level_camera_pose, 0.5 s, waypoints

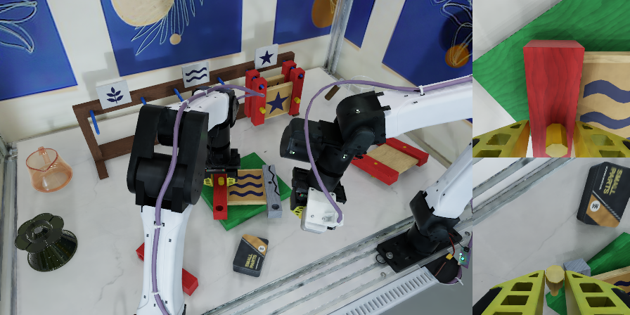R 143 575 417, -23 97 -6, -97 -22 10, 14. L -38 634 551, 1 100 0, 100 -1 2, 32. Camera 693, 0 70 71, 100 0 0
R536644354477597494403478510014 L491659388501600500600499502032

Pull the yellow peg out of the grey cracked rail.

R539658355493599516404498472008 L491659388501600500600499502026
